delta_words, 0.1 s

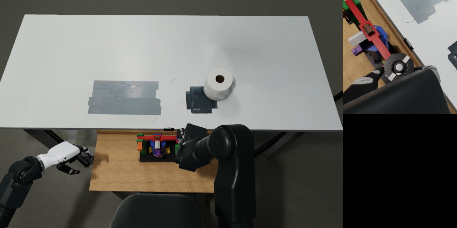R 47 978 388, -41 84 36, 57 -7 82, 44, tips -16 81 195, -9 138 188, -19 101 133, -40 110 125, -61 122 120. L -336 970 263, 68 63 -37, 49 -2 87, 61, tips 62 76 159, 54 169 157, 50 112 118, 72 114 107, 94 120 97. Camera 1145, 0 90 44, 100 0 0

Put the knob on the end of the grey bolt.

R left 6 up 1 near 1 cw 9 close 20t500500500i500500500 L right 0 tipaway 0 open 4t500501500i500500500m500500500r500500500
